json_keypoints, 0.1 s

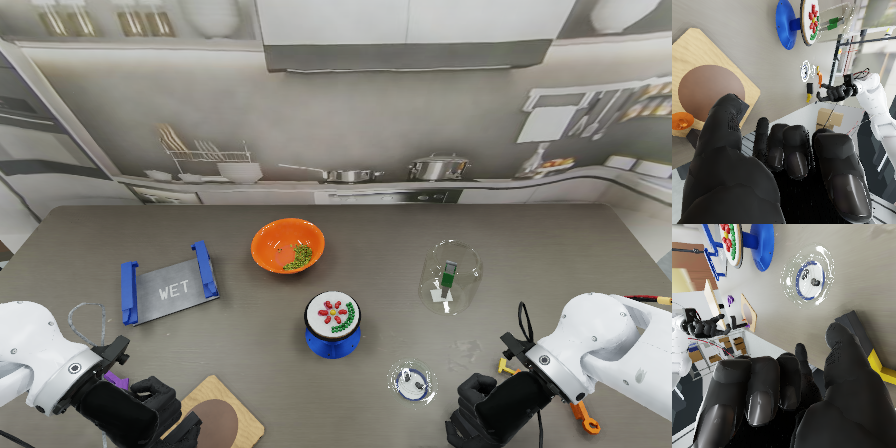R 322 -222 85, 36 27 -90, 60 -80 0, 38, tips -25 -128 178, -27 -183 178, -13 -137 112, 1 -131 102, 13 -132 90. L 302 204 110, 39 -30 -87, -62 -78 -1, 41, tips -6 127 185, -7 182 183, 2 139 117, 13 138 106, 27 128 86. Camera 118 -33 696, 71 2 -70, 2 -100 -1
{"right": {"points": [279.7, -254.7, 192.2, 304.8, -199.3, 84.8, 339.8, -245.7, 84.7], "thumb": [-25.0, -127.6, 177.6], "index": [-26.6, -183.0, 178.5], "middle": [-13.0, -136.7, 112.2], "ring": [1.5, -130.9, 102.3], "little": [12.8, -132.0, 90.2]}, "left": {"points": [254.6, 240.6, 214.6, 282.7, 180.6, 110.0, 320.7, 228.2, 110.7], "thumb": [-6.1, 127.2, 184.6], "index": [-7.3, 182.3, 183.5], "middle": [2.1, 139.2, 117.1], "ring": [13.1, 137.9, 106.5], "little": [26.8, 128.3, 86.4]}}

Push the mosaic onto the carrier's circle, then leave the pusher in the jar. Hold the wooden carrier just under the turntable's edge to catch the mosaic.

{"right": {"points": [276.4, -254.2, 180.7, 301.7, -195.9, 74.4, 338.9, -244.5, 74.3], "thumb": [-24.7, -127.9, 177.5], "index": [-26.2, -182.5, 178.4], "ring": [1.5, -130.9, 102.4]}, "left": {"points": [254.4, 240.2, 214.6, 282.1, 179.5, 110.0, 321.2, 228.6, 110.7], "thumb": [-5.6, 127.7, 184.5], "index": [-6.9, 181.7, 183.3]}}
